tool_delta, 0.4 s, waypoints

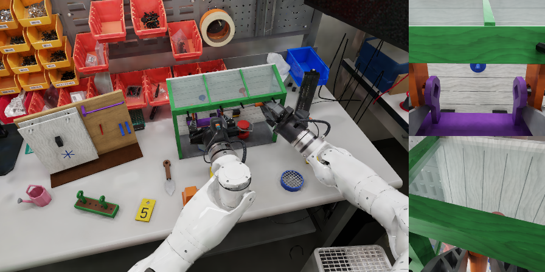R 161 596 696, -65 -28 70, -7 95 32, 17. L -10 616 655, -20 13 97, 98 0 20, 77. Camera 774, -3 73 69, 100 3 0

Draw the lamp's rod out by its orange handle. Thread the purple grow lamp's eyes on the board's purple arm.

R504501496500500500483 L500500500500500500460
